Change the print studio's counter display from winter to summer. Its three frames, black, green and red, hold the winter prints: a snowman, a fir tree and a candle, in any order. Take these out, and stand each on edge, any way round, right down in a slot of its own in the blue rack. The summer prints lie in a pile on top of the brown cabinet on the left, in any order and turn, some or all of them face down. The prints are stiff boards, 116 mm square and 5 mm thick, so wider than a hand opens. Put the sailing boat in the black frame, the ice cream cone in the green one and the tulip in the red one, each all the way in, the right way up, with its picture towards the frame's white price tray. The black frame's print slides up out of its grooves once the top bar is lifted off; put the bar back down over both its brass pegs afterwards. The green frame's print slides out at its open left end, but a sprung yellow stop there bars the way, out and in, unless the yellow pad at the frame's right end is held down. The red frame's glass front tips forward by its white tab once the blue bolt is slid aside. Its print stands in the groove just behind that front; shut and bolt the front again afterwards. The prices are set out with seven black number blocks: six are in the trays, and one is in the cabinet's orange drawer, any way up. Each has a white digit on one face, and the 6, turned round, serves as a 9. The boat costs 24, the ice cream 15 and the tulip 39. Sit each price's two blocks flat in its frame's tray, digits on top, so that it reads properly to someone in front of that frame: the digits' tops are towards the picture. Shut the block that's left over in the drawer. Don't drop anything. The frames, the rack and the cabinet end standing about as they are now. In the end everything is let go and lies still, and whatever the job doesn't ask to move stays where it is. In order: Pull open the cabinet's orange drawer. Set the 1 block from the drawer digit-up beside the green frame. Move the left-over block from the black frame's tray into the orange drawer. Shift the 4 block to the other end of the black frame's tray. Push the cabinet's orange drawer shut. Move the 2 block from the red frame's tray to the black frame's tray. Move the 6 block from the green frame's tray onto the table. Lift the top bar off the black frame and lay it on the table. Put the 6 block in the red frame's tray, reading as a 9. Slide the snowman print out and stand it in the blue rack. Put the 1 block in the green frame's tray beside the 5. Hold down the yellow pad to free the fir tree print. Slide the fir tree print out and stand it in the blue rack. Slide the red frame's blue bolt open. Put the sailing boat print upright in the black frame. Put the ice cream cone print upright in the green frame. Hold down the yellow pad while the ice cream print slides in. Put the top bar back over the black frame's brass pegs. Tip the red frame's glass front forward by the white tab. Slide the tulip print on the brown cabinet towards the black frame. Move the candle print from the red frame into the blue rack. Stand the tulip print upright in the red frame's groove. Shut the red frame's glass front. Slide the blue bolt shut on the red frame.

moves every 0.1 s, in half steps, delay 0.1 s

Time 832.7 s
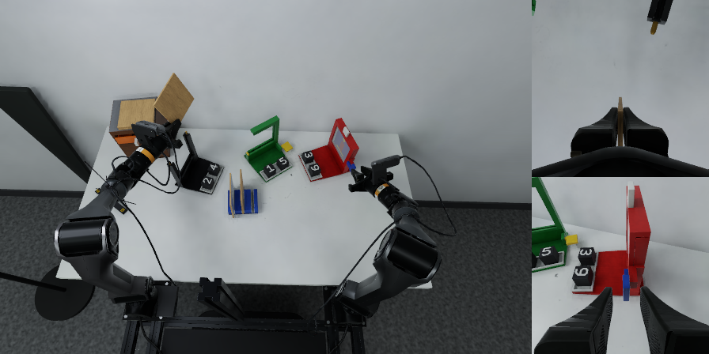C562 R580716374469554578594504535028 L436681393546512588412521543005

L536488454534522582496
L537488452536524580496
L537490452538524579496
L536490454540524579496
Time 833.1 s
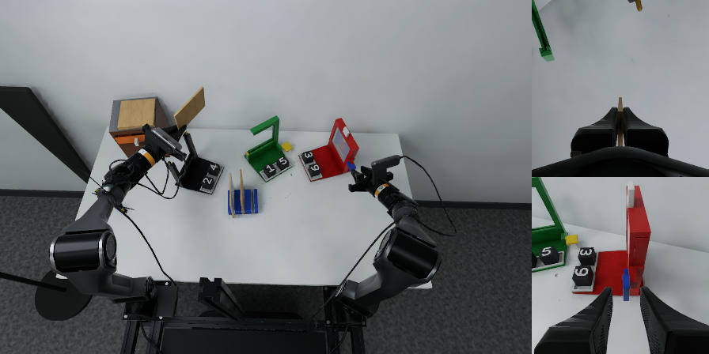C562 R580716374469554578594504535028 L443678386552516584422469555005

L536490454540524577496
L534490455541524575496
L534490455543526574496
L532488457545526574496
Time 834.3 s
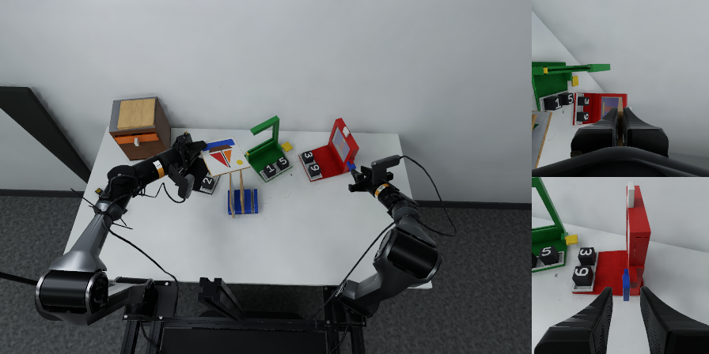C562 R580716374469554578594504535028 L460677365567529568528405513005

L494488503504494499496
L494490503502494498496
L494490503502494498496
L492490503500494498496
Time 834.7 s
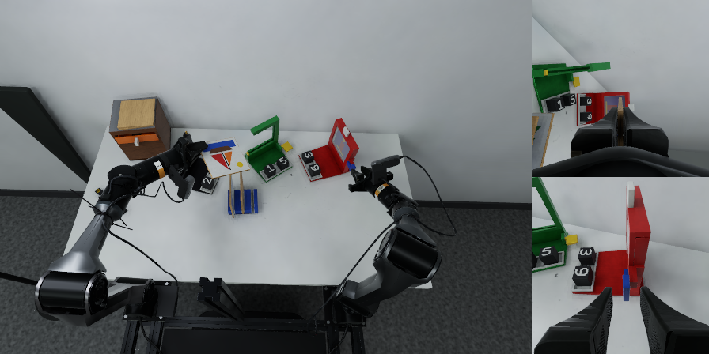C562 R580716374469554578594504535028 L461676365567529568531405510005

L494492503499494496496
L496494503
L498496502
hold
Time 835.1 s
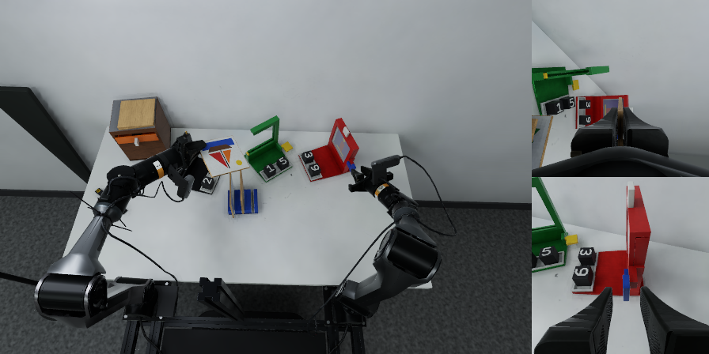C562 R580716374469554578594504535028 L460676365566529570530405511005

hold
hold
hold
hold
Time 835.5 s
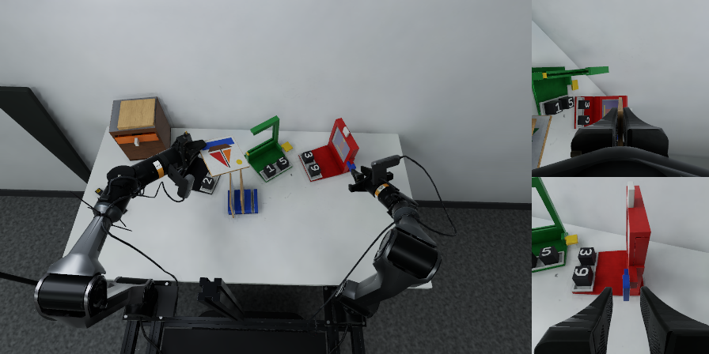C562 R580716374469554578594504535028 L460675365565528570529405511005

hold
R485478492507512503500 L505492491494498487496
R467456483513522504500 L511484480486494472496
R445420468524534513500 L521472463472490448496
R431396458531542518500 L527466451461486429496
R426382448528538528500 L528460445456488420496
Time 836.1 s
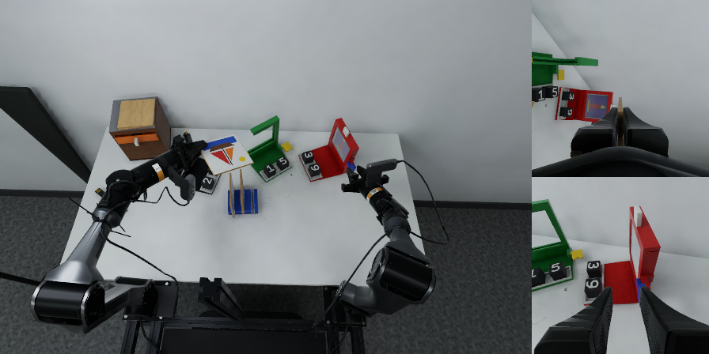C562 R573707369477545586597505524028 L463671361567522571510403520005

R427380442523532535500 L526458446453490416496
R426382436511516533500 L524458446449494415496
R423388433502504528500 L524460446449498415496
R423386431494492525500 L524460446447504417496
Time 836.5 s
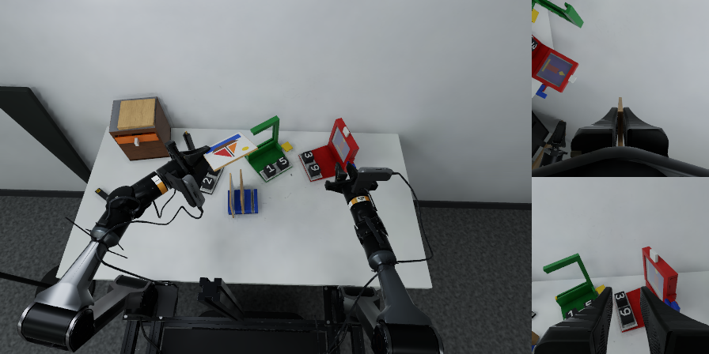C562 R557684358483529594597521511028 L468660351570506571459421546005

R423380431490486526500 L523460448445506417496
R422382427483480535500 L521460448443512419496
R418386423478472542500 L521462448444514421496
R411388420475464546500 L520462446442520424496
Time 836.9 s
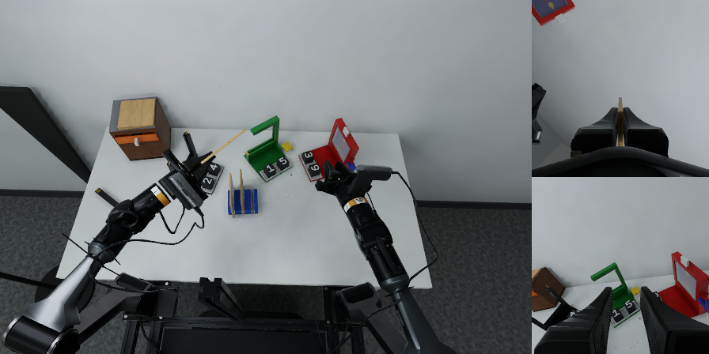C562 R545666348471529591591537517028 L472652343572494569436458564005

R407386417475458548500 L518462447442522426496
R402386415475452548500 L519462449440526426496
R400386414475448548500 L519464449441530430496
R396384414475442550500 L517464449439532432496
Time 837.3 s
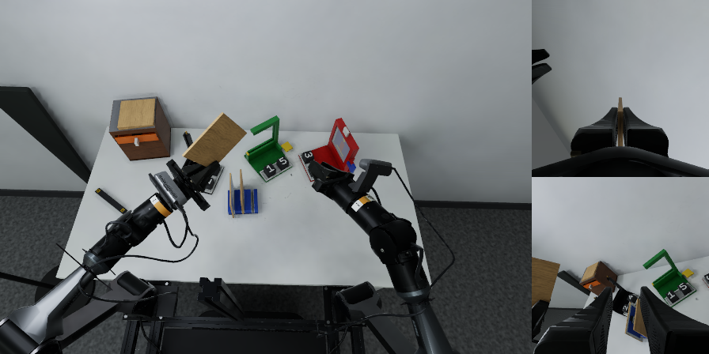C562 R531646335444528578571564529028 L474644335575484564437511577005

R393386419473438549500 L516464447440536434496
R393398431473436547500 L517462449440538436496
R394408441472436543500 L517460449440540438496
R408440469480452529500 L515458449441542440496
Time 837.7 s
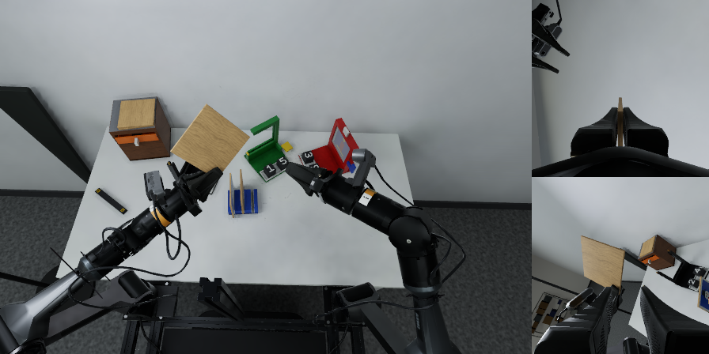C562 R513625322413514548534587536028 L476637326580474555472564572005

R422466491487470518500 L515454449443544442496
R434488508493484509500 L511452452445542445496
R444496520499496504500 L509452454450542449496
R464498519 L507458465462532461496
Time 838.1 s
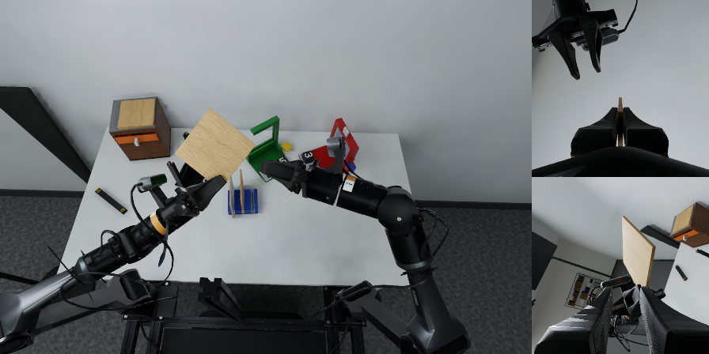C562 R501622320407510534522591534028 L479632319582466546511589545005

R482498515 L504464473473524470496
R492498511 L500472484489512481496
R495496507 L497480490501504490496
R497496505 L495482495507500495496
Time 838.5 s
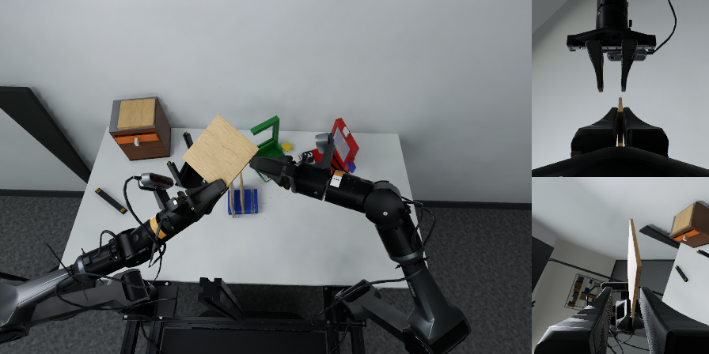C562 R499623322407511535523592533028 L480630317583463543526592529005

R497496505 L497484494508498497496
R497498505 L497484494510498497496
R497498505 L495484497510498499496
L496486499508498499496
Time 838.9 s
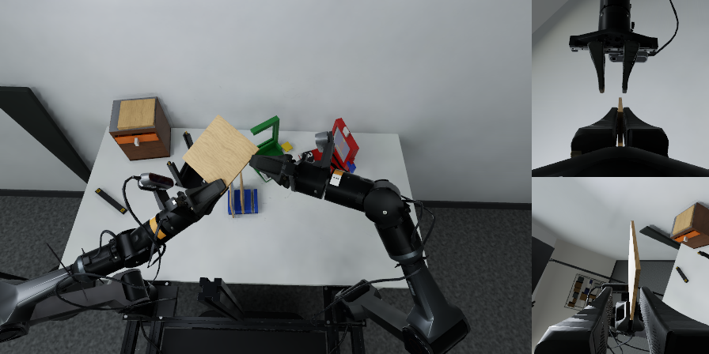C562 R498623323407511535523591533028 L480629317582462542527592529005

L498492498506498499496
hold
hold
hold
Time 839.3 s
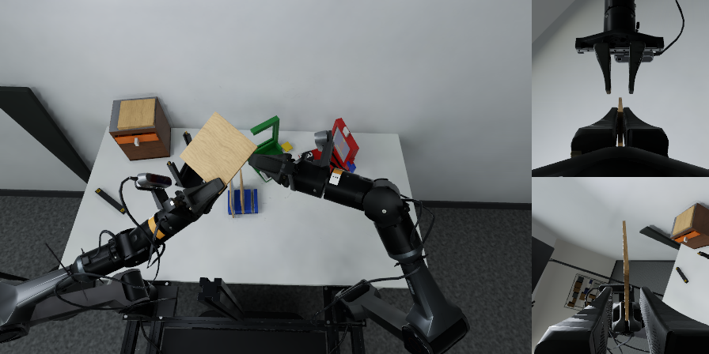C562 R498623323407511535523591534028 L479627316582460542527590533005

hold
hold
hold
hold
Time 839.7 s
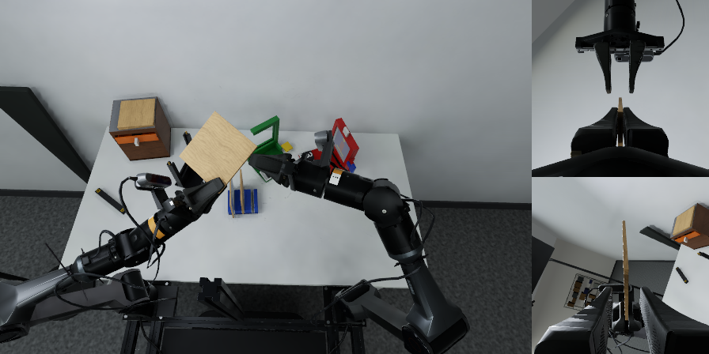C562 R498623323407511535523591534028 L479627316581460542527590533005

hold
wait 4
R485504506
R470506513500498500500
R460506518
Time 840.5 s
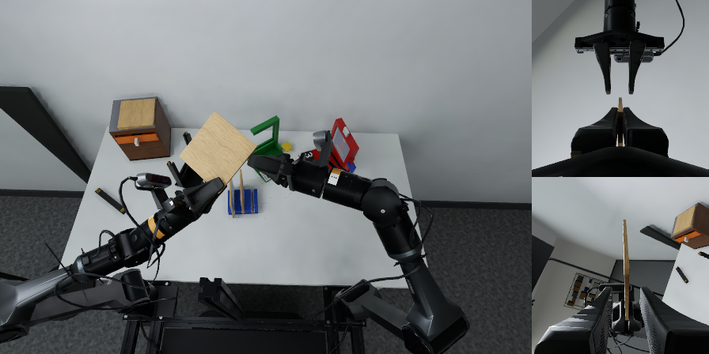C562 R497623323407511534523591535028 L479627316581460542527590533005

R459506520498498502500
R472504516
R487498508
R498496500
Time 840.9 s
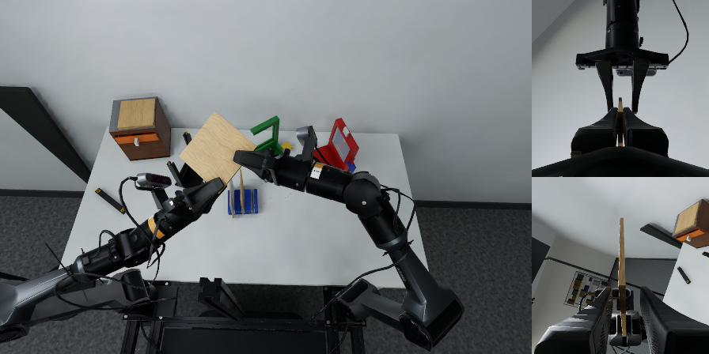C562 R490625326406511533523591534028 L479627316581460542527590533005

R502496498
hold
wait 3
R500498498500500500473
R500498498500500500472
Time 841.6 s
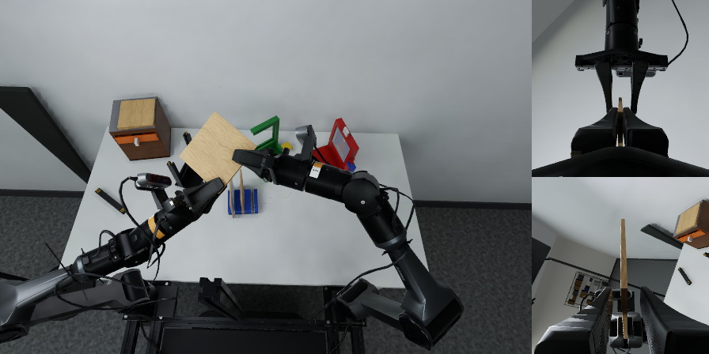C562 R490624326406511533523591534014 L479627316581460542527590533005

R502498500500500500487
hold
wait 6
L500498500500500500522
L500500500500500500522
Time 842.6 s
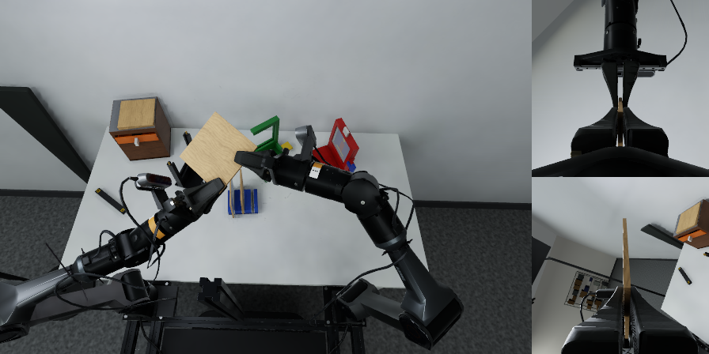C562 R490624326406511533523591534005 L479628316582460542527591533011

L482510490500500500514
L465520481
L458528478
L463532479
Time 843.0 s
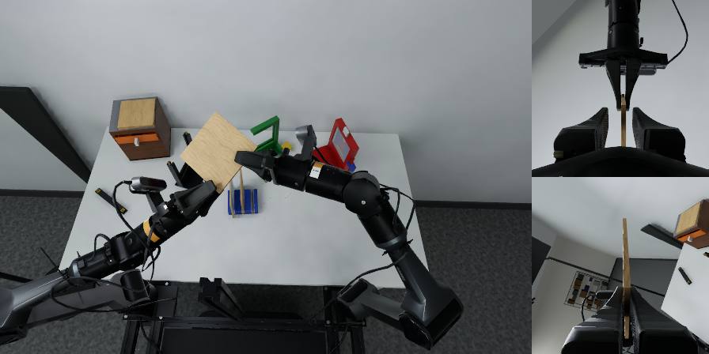C562 R490624326406511533523591535005 L475628314581459542528590533025

R505508503513504494496 L478526487
R509514509526510486496 L491520495497500505500
R517528516549516475496 L498512500
R524536523566522466496 L502514502497500507500
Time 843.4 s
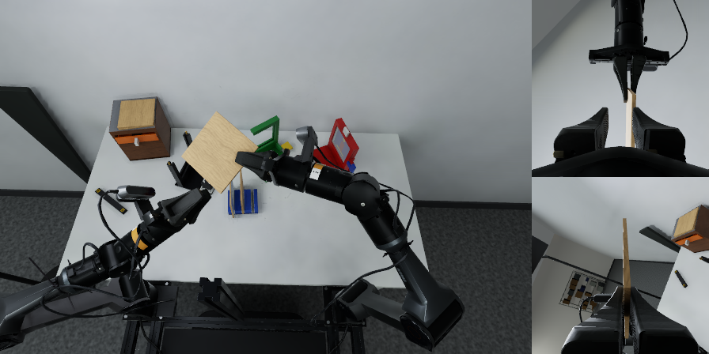C562 R491626327408513537529586543005 L470630312580458542529589534025

R526544528577526460496 L502512502
R525546531581526460496 L502510502
R523550529585522463496 L502508502
R520554525590518466496 L502504500
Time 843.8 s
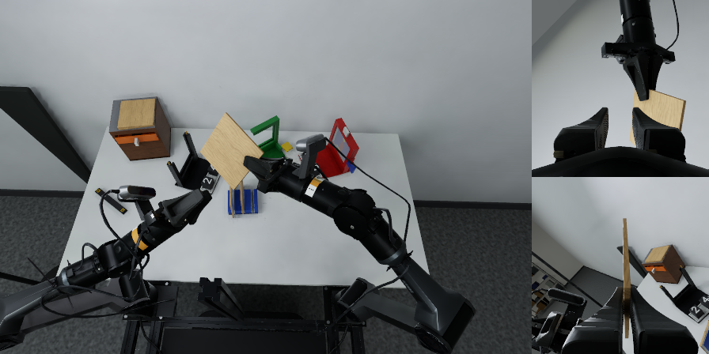C562 R496635332417514554552552567005 L471631312581460542528590533025

R517560522593516472496
R517564518595514476496
R516560510593508470496 L496512515489494510505
R512556502589502462496 L492524529479490519505
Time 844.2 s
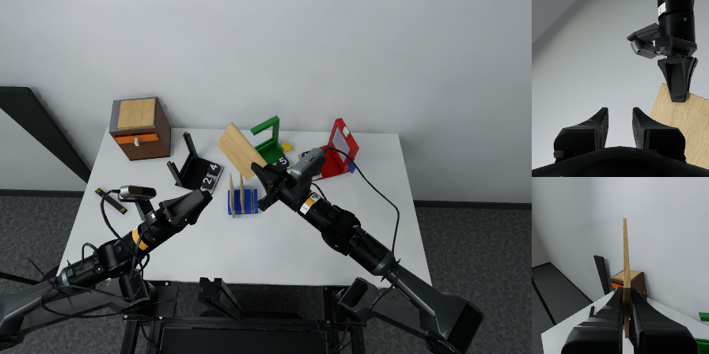C562 R499648337423499563563507577005 L471632312582462543526591532028

R512552498584496451496 L489542548461484540500
R507554495579490444496 L485550559451478554500
R503560491569482437496 L481564565440478558500
R501570490561476432496 L480574568429478553500
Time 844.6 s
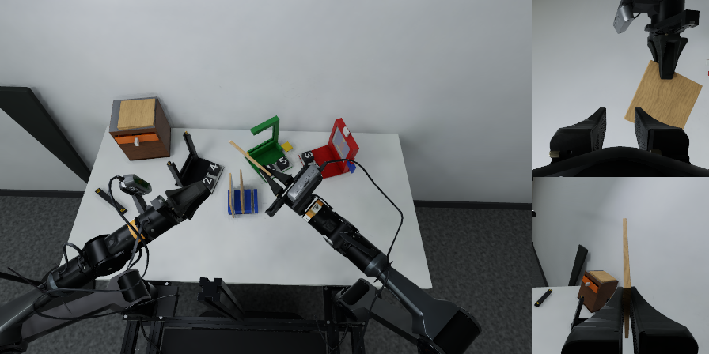C562 R503654339421494561556454568005 L468639321581495558498599510030

R498572488549472434496 L486586571425484538500
R496556486528478455496 L497564549444496518500
R498554488522478458496 L507560547442504507500
R501542492517480465496 L515564560440518493500
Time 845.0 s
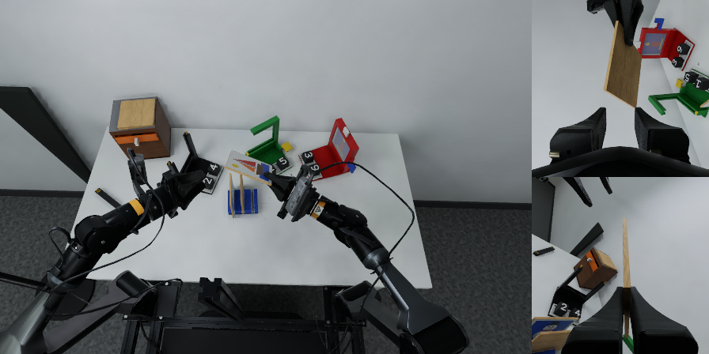C562 R503661338415505553532426559005 L465651331574529561482595475030

R501536494515480467496 L515576577437528483500
R497524494507486481496 L536562563456530478500
R495516495501490490496 L551538547477524479500
R495510497497494496496 L552522537492512487500
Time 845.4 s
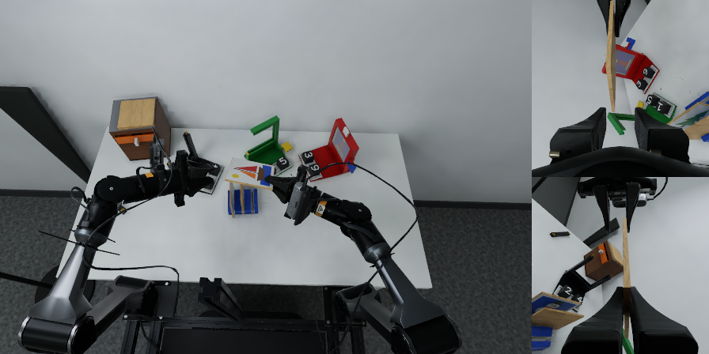C562 R504665338413514547516417554005 L468665343581542540483583447030

R495508497 L549514529499504492500
R495506497 L534506523
R495506497 L517502518
R495506497 L508500511
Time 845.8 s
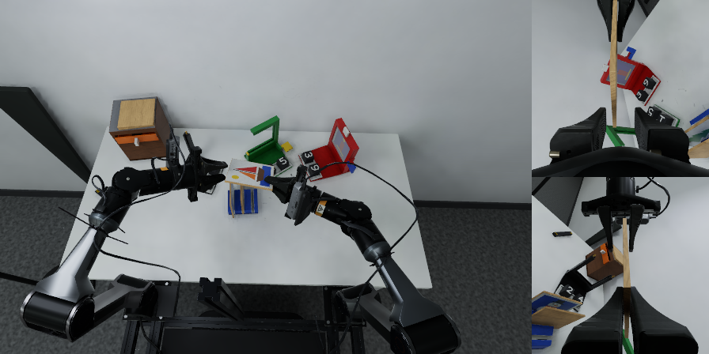C562 R504665337412515545514417554005 L475668346584540537484583446030

R498504498 L505498507
L505500507
L505500507
L505498505
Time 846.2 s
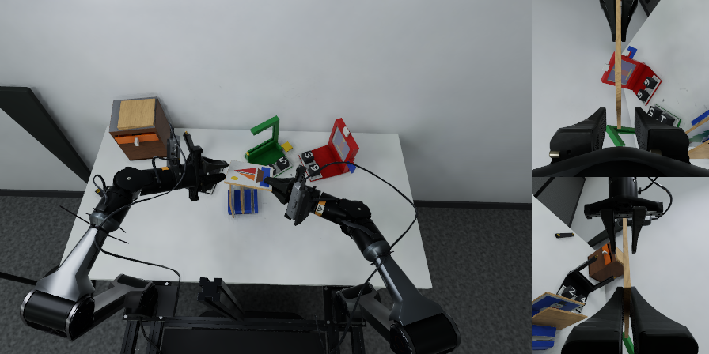C562 R503666337412515544514418555005 L475668347584540537484583446030

L503498504
hold
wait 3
L513504506
L526510512
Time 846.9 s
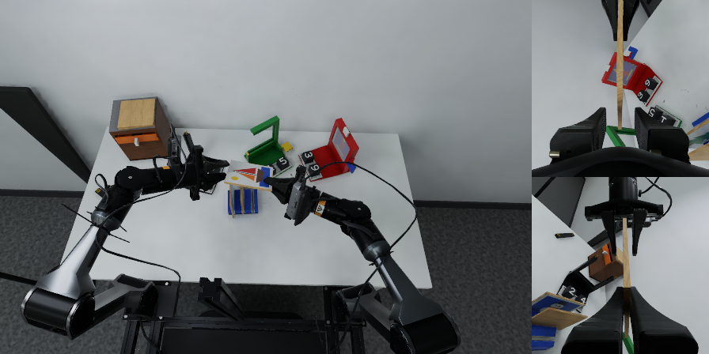C562 R503666337412515544514418555005 L475668347584539536485583446030

L533514517502498502500
L533514519
L520508513
L509504507
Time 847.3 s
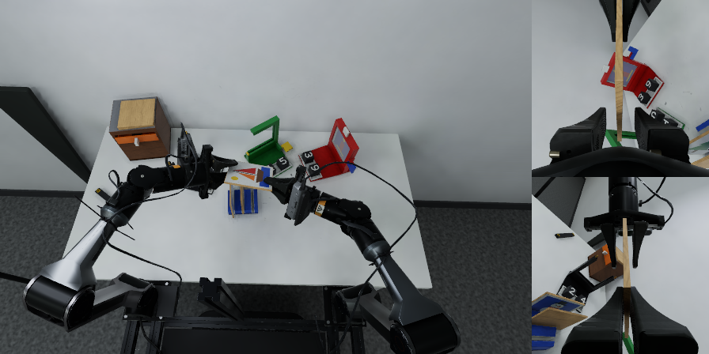C562 R503666337412515544514418555005 L481671350584540537484583446030

hold
hold
hold
hold
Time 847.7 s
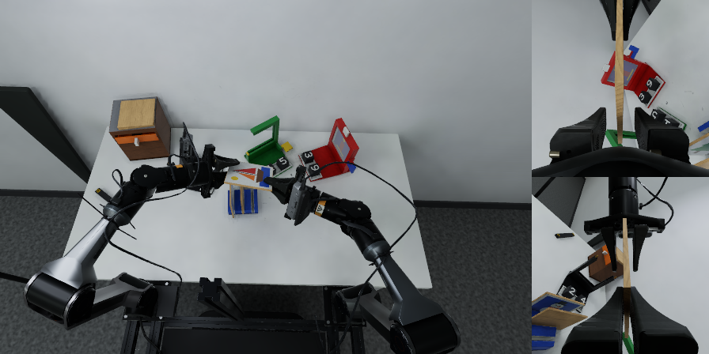C562 R503666337412515544514418555005 L481671350584540537485583446030

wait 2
L500498500500500500470
L500498500500500500470
L500500500500500500485
hold
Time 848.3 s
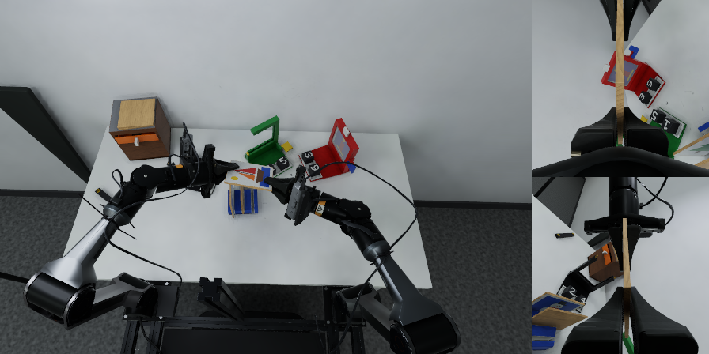C562 R503666337412515544514418555005 L481671350584540537485583446005

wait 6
R500500500500500500522
R500500500500500500522
R500500500500500500515
hold
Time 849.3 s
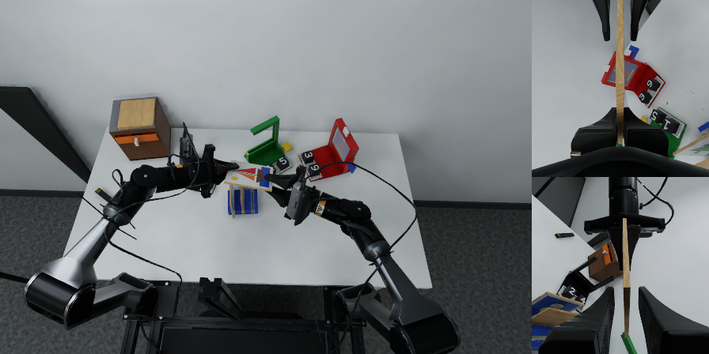C562 R503666337412515544514418555025 L481671350584540537485583446005

hold
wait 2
R521498489
R539496480
R548496471
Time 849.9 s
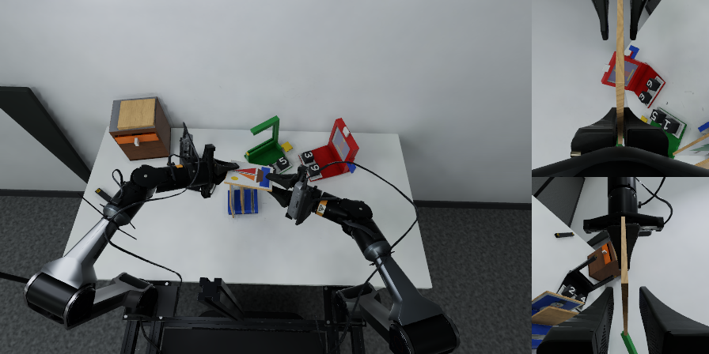C562 R506665337412515545515418555026 L481671350584540537485583446005

R546496467
R528500474 L484498515512502512496
R512502484 L466496529524504525496
R491518505495500495500 L437494554539510547496
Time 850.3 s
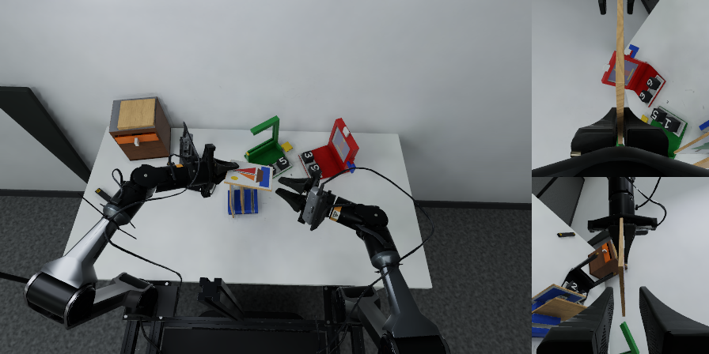C562 R512664334412514544514418555026 L481671351583541538482584449005

R477532524493500491500 L416494571552514565496
R457556551487500482500 L401496580556518577496
R444574575484502474500 L395498580553520583496
R434586589484506472500 L387498586549522586496
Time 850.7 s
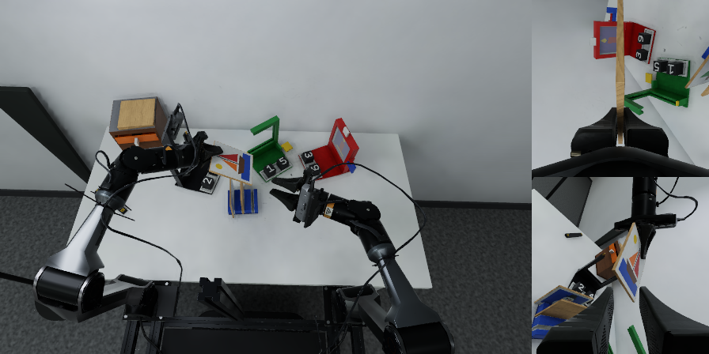C562 R506669337411521541509420560026 L468668363570555546450583476005

R429590593485510470500 L383498586545524586496
R427588592489514469500 L381498586542526589496
R425584592492516471500 L379500587538526589496
R432578585494516475500 L381506584534528590496
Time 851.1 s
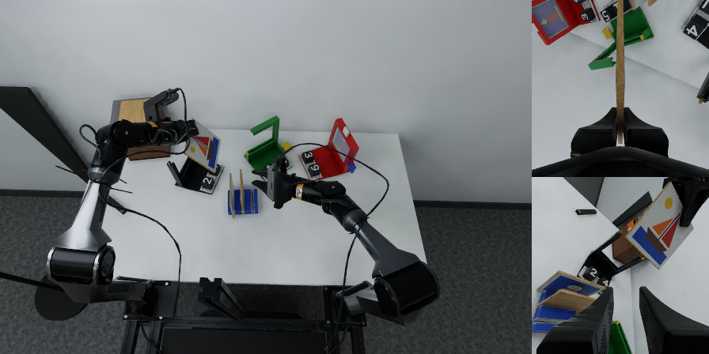C562 R492688354419542541497427569026 L449666380544571555412547509005

R437572578497516478500 L381514582529528589496
R454552559500514484500 L406530565521522570496
R466536545500512488500 L428544547512514551496
R482514527501508494500 L460546528506506527496
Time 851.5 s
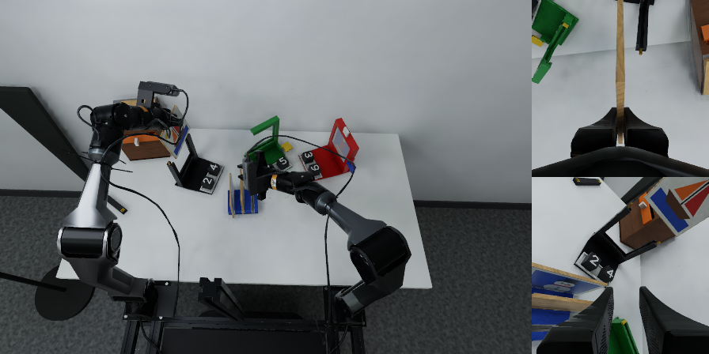C562 R482699364427552544494430571026 L436671391522577559404506528005

R492502515501506496500 L476546516504502514496
R499498506 L485532506503498506496
R501496504 L488516504
R501496504 L490502501
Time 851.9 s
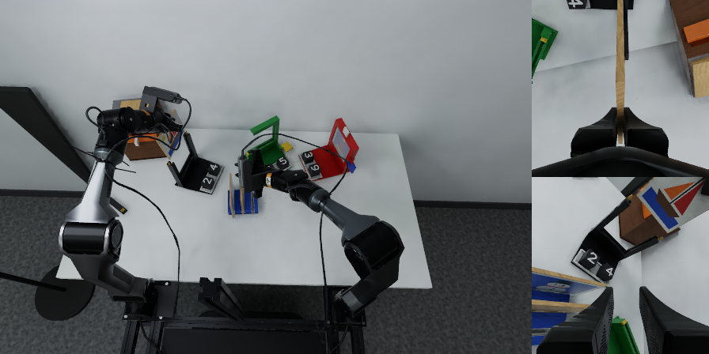C562 R481700365428553545494431572026 L434677392519578560404501529005

R501496504 L492498501
R501496504 L492498499
R500496502 L492498499
L492496499
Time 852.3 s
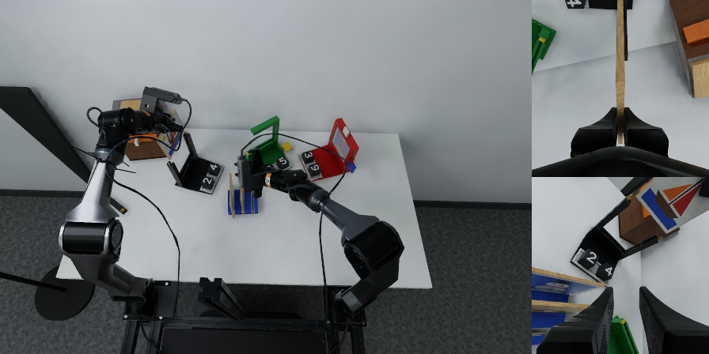C562 R481700366429553546494430571026 L434677393519578560404501529005

L494494499
L496494499
L498494498
L500496498
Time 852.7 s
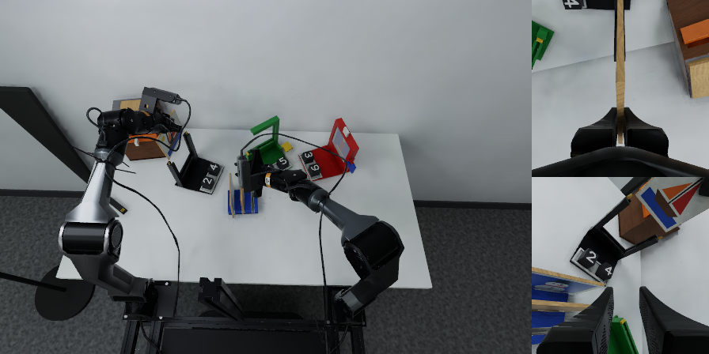C562 R481700366429553546494430571026 L433677393518578560404500528005

hold
hold
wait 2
L507514503498502500496
L515528506
